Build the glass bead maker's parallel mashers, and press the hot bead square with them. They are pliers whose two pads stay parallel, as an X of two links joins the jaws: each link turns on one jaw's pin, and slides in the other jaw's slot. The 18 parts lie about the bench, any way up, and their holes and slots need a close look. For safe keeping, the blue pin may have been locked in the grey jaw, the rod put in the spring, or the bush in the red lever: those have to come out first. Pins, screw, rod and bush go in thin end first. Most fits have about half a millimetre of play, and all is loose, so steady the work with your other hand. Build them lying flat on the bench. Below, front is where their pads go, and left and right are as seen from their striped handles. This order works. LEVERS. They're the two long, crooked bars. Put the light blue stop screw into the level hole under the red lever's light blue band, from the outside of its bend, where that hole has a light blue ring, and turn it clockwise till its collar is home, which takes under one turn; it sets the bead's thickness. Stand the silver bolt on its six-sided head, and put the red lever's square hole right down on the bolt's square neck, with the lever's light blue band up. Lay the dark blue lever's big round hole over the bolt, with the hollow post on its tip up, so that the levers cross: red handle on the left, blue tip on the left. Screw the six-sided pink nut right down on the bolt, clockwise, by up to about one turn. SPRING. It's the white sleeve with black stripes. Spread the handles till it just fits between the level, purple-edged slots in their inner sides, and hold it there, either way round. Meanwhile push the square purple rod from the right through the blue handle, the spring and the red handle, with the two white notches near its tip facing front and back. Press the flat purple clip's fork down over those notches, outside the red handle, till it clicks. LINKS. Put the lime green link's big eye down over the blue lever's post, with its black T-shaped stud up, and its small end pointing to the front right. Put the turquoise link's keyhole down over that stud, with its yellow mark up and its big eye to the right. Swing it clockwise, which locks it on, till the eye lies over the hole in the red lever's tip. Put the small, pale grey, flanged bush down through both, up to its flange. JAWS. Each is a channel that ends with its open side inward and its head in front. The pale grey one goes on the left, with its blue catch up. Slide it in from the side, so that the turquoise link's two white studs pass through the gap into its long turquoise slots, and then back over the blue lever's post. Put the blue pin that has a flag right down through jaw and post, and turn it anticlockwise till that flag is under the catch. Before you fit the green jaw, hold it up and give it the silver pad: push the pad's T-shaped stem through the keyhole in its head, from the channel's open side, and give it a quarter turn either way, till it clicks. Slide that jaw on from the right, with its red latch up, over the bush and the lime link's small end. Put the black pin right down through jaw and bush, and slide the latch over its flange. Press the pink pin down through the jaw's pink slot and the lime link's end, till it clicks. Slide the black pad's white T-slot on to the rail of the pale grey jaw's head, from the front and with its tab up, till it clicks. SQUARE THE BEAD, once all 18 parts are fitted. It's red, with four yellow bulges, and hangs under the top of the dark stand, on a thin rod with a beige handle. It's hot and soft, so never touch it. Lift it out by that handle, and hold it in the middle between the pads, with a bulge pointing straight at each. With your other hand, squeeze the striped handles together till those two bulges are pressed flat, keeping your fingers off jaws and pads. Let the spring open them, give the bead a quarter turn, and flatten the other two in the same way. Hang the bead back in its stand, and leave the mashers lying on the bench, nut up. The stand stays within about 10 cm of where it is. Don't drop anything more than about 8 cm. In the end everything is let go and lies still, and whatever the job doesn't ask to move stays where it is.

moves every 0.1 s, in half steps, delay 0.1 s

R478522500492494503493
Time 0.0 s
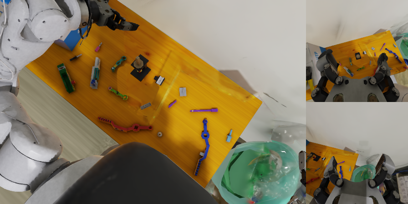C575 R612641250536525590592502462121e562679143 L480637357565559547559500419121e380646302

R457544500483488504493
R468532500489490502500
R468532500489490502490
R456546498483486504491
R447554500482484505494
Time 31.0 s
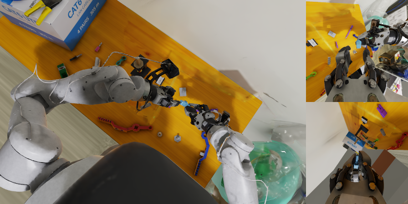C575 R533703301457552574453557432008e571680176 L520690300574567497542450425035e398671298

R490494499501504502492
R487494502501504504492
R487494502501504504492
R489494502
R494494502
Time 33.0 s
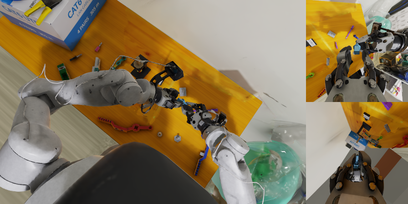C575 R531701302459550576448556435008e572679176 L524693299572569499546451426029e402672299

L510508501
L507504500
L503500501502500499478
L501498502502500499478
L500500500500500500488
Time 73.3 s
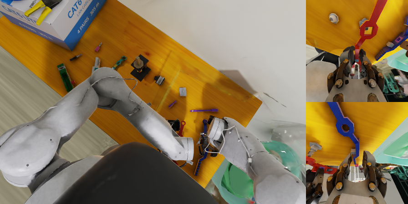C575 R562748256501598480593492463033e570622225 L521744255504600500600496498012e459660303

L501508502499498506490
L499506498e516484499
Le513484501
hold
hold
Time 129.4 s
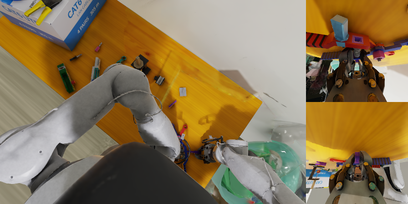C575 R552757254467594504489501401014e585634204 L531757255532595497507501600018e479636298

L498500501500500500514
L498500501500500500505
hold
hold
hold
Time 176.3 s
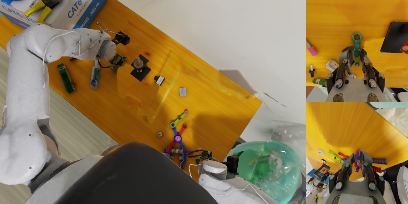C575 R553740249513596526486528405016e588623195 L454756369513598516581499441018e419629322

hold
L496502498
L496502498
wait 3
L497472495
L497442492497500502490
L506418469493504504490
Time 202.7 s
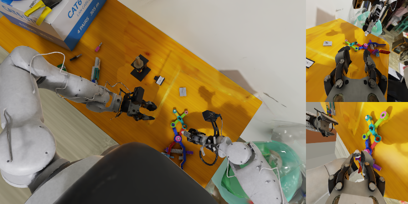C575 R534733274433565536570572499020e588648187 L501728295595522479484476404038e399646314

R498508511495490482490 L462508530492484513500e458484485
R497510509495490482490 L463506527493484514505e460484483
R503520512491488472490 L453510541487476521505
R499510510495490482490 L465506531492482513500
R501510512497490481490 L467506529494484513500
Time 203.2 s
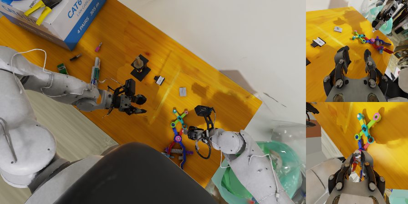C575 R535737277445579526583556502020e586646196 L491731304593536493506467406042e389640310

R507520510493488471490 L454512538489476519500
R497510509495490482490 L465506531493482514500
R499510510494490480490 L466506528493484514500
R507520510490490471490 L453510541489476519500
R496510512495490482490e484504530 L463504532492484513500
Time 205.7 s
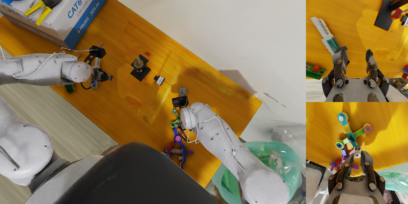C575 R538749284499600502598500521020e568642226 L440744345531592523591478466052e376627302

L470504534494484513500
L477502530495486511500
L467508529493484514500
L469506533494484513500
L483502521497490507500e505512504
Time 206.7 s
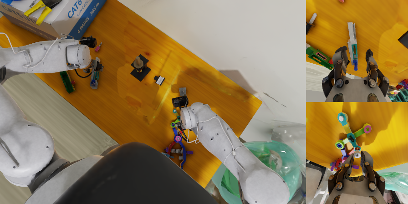C575 R538749284499600502598500521020e568642226 L427747356506598518599496490052e381630306

L495502511499496503500
L492502510498496504500
L492500510498496504500
L492500510499496503500
L496500505
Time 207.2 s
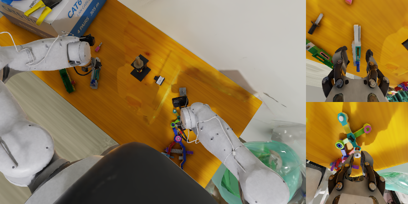C575 R538749284499600502598500521020e568642226 L424748359502599516600499494052e382631307

hold
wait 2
R500508500502500499506
R501516502
R500518500
R499512498
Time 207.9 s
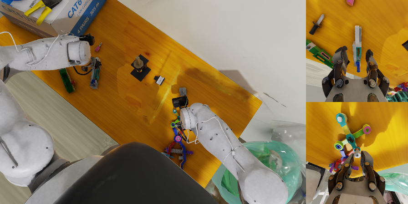C575 R538751284500600502598499521020e567643226 L424747359502599516600499494052e382631307

R497508499
R497510499
R497510499
R499510498
R498510501
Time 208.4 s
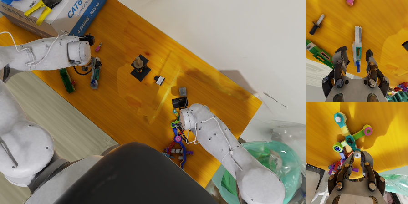C575 R538753284500600502598499521020e567645226 L424747359502599516600499494052e382631307

R500512500
R500508500
hold
hold
hold
R497502499500500500514 L501516502500500500491
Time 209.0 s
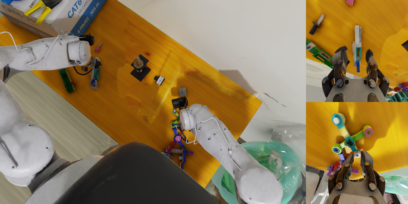C575 R538754284500600502598499521020e566646226 L424747359502599516600499494052e383631308

L502534506502500499491
R499500498500500500496 L499528503501500502494
R500498500500500500505 L496524501499500503494
R500498500500500500509 L498526504500500500495
R503498501500500500509 L498520501
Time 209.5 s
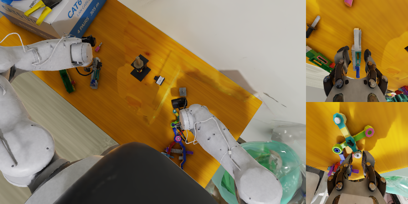C575 R538754284500600502598500521032e566646226 L425753360502599517600499495041e385634309

R502490499 L496510498498500501477
R502484499 L499502498500500500477
R500482500 L499502498500502500486
R498484501 L499502498500502500487
R498484501 L499502498500500500487
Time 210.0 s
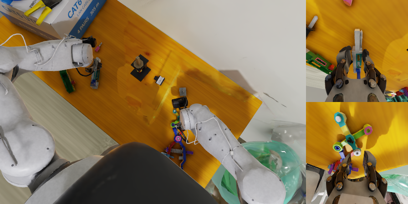C575 R538752284500600502598499522037e567644226 L424754360502599517600499495031e386635310

R498484501
R498486501
R498490501
R500494500
hold
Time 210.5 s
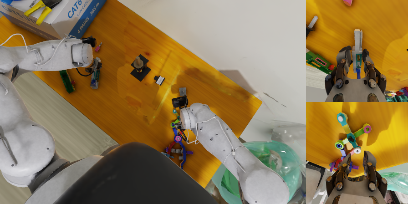C575 R538749284500600502598499522037e568642226 L424754360502599517600499495031e386634309

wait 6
R489490502497516507500 L502476496
R481480503493530512500 L504448492500496500490
R480478506492532513500 L526450478502482496490
R480480506490532514500 L546466462503472493490
R486488504494520509500 L537484466499482496490
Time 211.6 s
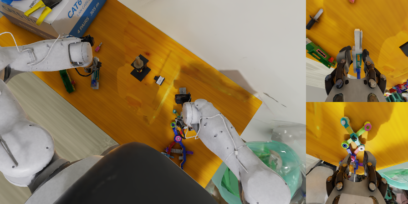C575 R534745284492600498600508502037e568643225 L427747356501599517600498505031e383631307

R486488504496520508500 L533488466499480496490
R481482503492528513500 L540484459501470494490
R488486503494520509500 L534488465499482496490
R489488505496520508500 L534488465499482496490
R482484502493528512500 L540486459501472494490
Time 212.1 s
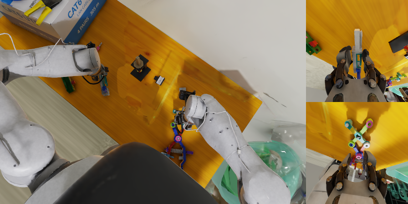C575 R530741285483598494597515481037e568644225 L436744347501599516597495526031e382631307

R488488503494520509500 L534488465499482496490
R487488502494520509500 L536488464499482496490
R481482503493528512500e505520489 L543486457501472494490
R486486504496520508500e503518491 L537490466499482496490
R485488503494520509500 L537488466499482496490
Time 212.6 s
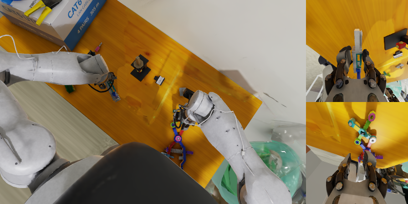C575 R527737286473596494589522459037e569647223 L444742336501599516588492547031e382633307

R481484503492528513500 L543484457501472494490
R486488504495520511500 L538490463501482494490
R488488503496520508496 L537490466502482496490
R482482505492528510500 L543486457501472494490
R486488504496520508500 L538488463498482494490
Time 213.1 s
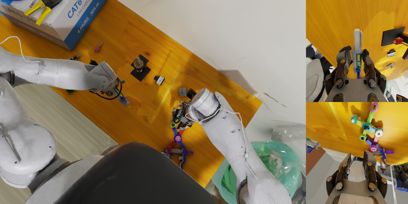C575 R523733287464593494576526440035e570650221 L453739327500599517575489565031e385635309

R485488503495520511500 L535488467499480496490
R481482503492528513500e508506487 L544484458501470494490
R488488503496520508500e507498493 L538488463499482496490
R489488502496518508500 L534488465499482496490
R484484501492528510500 L541486458501472494490
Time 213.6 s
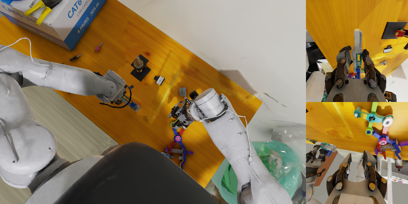C575 R518728288455589498560528425034e572651219 L461736317500599516559487580031e390639311

R487488502494520509500e511470502 L538488463499482496490
R496490501493518504500 L536488464499482496490
R489486505491528508500 L543486457501470494490
R491490501494518506500 L537488461499482496490
R493490500494518506500 L538488463499482496490
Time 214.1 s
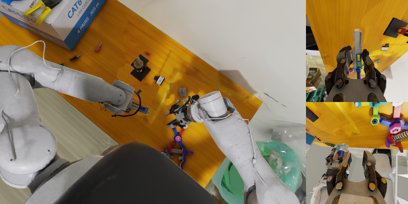C575 R514724289446584503539528412034e574647217 L470734307500599516539485591031e398644313

R485484503492528510500e512488489 L541486458501472494490e548512514
R493490500494520506500 L537488461498482494490e541502514
R494492499495516503500 L530488473501486497490
R488490501493520507500 L530490473502480496490
R484488501494520509500e509480496 L530490470499484496490
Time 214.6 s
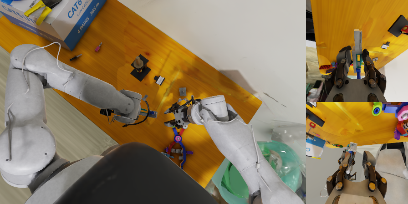C575 R511720290442581509519524405034e577645215 L478731298499599516519484597031e407647316

R493494500496512505500e506466506 L519494482501492497490e529488512
R497494499497514502500 L508496494e521476513
R489488502494520506500 L503496505
R487488499493518507500e507478496 L502496503
R493494500498510504500e503472505
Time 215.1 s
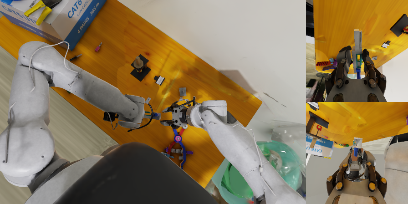C575 R508717291438577516501520402034e579642214 L481730295500599517514484598031e412646318

R499500498498508501500 Le511476509
R493496500495512503500 Le515470512
R493494500495512503500 L502498503
R493494500496512505500e503482501
R494494502496514505500e503482498
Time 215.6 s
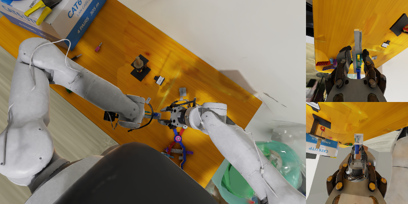C575 R506714291436575520489517402034e579638213 L481730295500599517514483598031e414643319

R499498498498508501500 Le514472510
Le513472508
R503504498 L500498507
R502504499
R502504499
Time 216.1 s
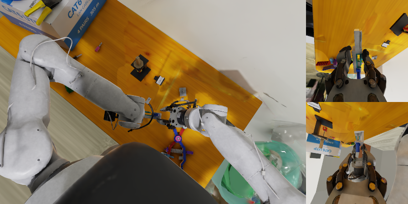C575 R505713291436574522484516403034e580636213 L482730295500599517514483598031e415641320

hold
hold
hold
hold
hold
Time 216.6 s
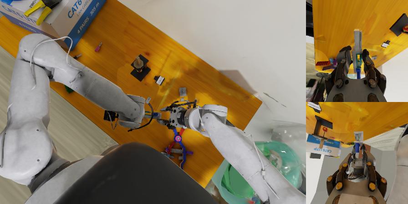C575 R505714291436574522484516403034e580637213 L481730296500599517514483598031e415640320

hold
R492508503500500500491
R487516506500500500491
R485516503501500502494
R488512503
R489510502
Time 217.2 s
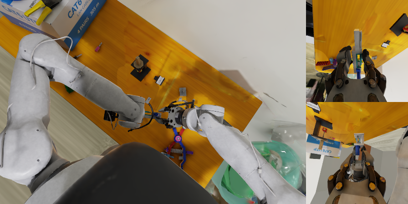C575 R503716292436574523484517403025e579638214 L481730296500599517514483598031e415640320

R489510502
R489508502
R489508502
R491508504
R494504502500500500474
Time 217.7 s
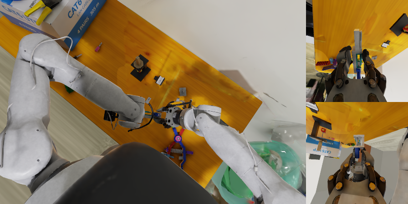C575 R501719293436573523484517403025e578640215 L481730296500599517514483598031e415640320

R496500501500500500474
R497500499500500500487
R497500499500500500488
R497500499500500500488
hold
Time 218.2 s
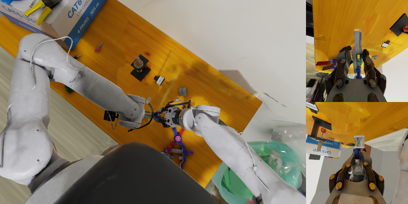C575 R501719293437574524484517403012e578640215 L481730296500599517514483598031e415640320

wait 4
R498500501502514503490
R498500501503528505490
R501498497503532505490
R501498497503530505490
R501498497503530505490
R502500499505530504490
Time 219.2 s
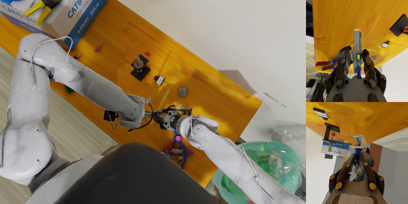C575 R501719294442571541460519410012e581643209 L481730296500599517513483598031e415640320

R502500499505530504490
R502498499503532505490e506536469
R502498499504532507490e503538469
R500500500504530507490
R500500500506530506490
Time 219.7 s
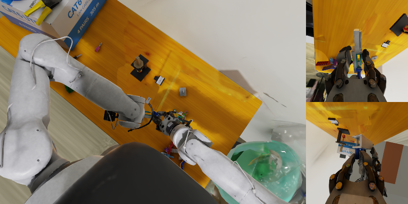C575 R501719294454567559435520427012e583650203 L481730296500599517514483598031e415640320

R502498499506530506490
R501498497506530506490
R500498500505532504490
R496486498502518503490
R492472496e501508490
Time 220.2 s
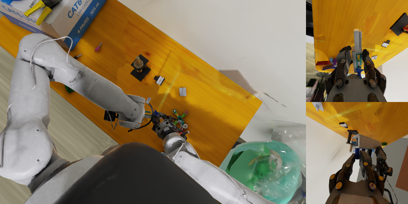C575 R502719294470562572417521448012e581656200 L482730295500599517514484598031e415640320

R495464496e505500489
R495464496
R495464496
R495462496
R497476499
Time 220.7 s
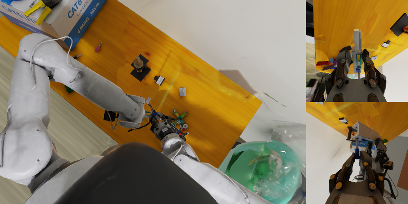C575 R500711293470562572417520448012e582655200 L481730295500599517514484598030e415640320

R505490504
R507498503
R507498503
R507498503
R507498503
R504498502
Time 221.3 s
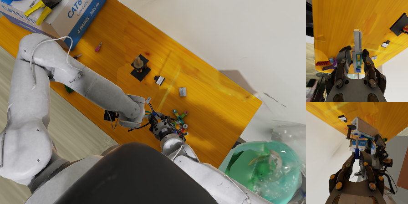C575 R500709292470562573417520448012e582654199 L482730296500599517514483598030e416640320

hold
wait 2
R515486487495502496490 L514506507499516503490
R531472474489502495490 L527510515499532506490
R545472467487502492490 L533512521501532504490
R554480459486502490490 L531510520502530503490
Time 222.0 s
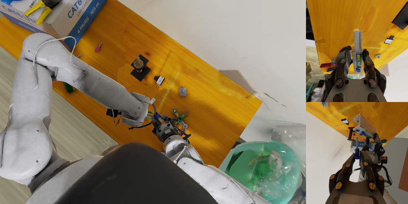C575 R504706289473567569417520448012e584651197 L485731297500599516528485595030e419640320

R546486464487502492490 L523508516501524502490e528482505
R544508468488504493490 L521508517499522503490e531478506
R545526463487502492490e509500463 L523508520502528506490
R542534462487502492490e507504464 L524508518502524503490
R535540469488502493490 L524508515501524502490
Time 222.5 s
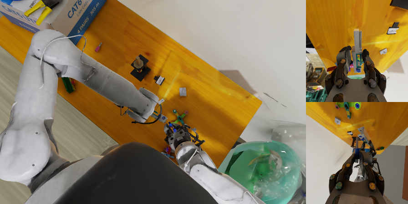C575 R517707279480576561417520448012e589646188 L491734301501599516551486585030e426637321

R532552469488502493490 L524508518501526504490
R530552473489502495490 L524508518502524503490
R527552475491502497490 L528510520502528503490
R526552478491502497490 L531512520501534504490
R515534483493502497490 L536512524502536506490
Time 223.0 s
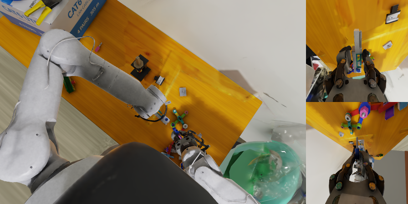C575 R524719273485582555417520448012e589647183 L497736304502599516571488569030e432636321

R503512493e498512494 L534512525502538506490
R498504497e497510495 L536512524502538506490
L534512525502536506490
L534512523501536504490
L534512525501536504490
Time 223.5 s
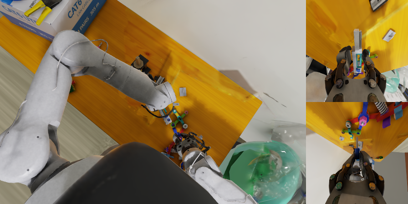C575 R526722272486583554417519448012e589648182 L506739310503599515591491540030e440635320

L534512525502536506490
L534512525502536506490
L519508514502520503490
L516506513502516503490e536472493
L519508514501524504490e545464489
